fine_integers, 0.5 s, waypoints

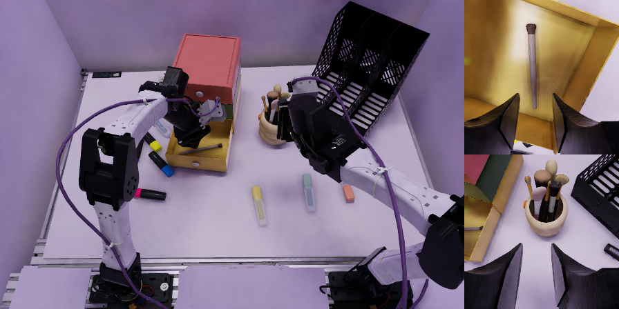R 367 -104 221, 90 16 -40, 15 -99 -5, 33. L 404 149 84, 12 -48 -87, -98 -19 -3, 38. Camera -184 20 942, 53 2 -85, -1 -100 -3
36684,-10390,22140,-25225,-1512,-16397,3298,40412,14866,8427,21361,-17799,5883,3802

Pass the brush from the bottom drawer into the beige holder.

36671,-10380,22165,-25211,-1507,-16399,3330,41051,14955,1727,21394,-17854,6193,3686
